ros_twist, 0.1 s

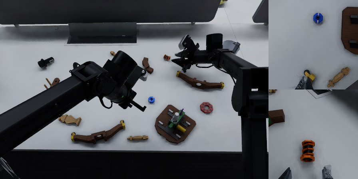R 612 -180 30, 45 75 -49, 86 -51 0, 38. L 323 37 155, 32 -24 -92, -63 -78 -2, 0. Camera 4 4 707, 54 2 -84, -1 -100 -3

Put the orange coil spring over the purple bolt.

right_twist: {linear: {x: 0.020, y: 0.026, z: -0.011}, angular: {x: 0.00, y: -0.04, z: -0.04}}
right_gripper: {position: 0.039}
left_twist: {linear: {x: 0.000, y: 0.006, z: 0.008}, angular: {x: 0.00, y: 0.00, z: 0.00}}
left_gripper: {position: 0.000}
